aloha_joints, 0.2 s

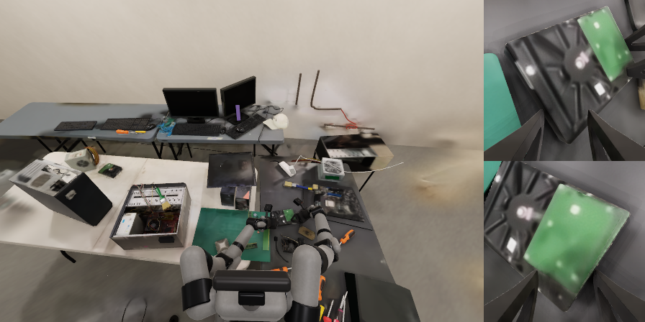R joints -24 29 -13 -54 -1 28 -67, 495 -298 18, 15 55 -82, 61 -70 -36, 50. L joints -1 -13 -27 -70 20 42 -1, 468 -171 18, 37 -62 -70, -38 -78 49, 40. Camera -115 14 1223, 68 2 -73, 1 -100 -2
[-0.017, -0.220, -0.474, -1.228, 0.353, 0.737, -0.023, 0.44, -0.415, 0.508, -0.235, -0.950, -0.020, 0.497, -1.162, 0.56]

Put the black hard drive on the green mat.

[-0.026, -0.266, -0.484, -1.217, 0.350, 0.750, -0.010, 0.44, -0.388, 0.517, -0.273, -1.035, 0.037, 0.547, -1.134, 0.55]
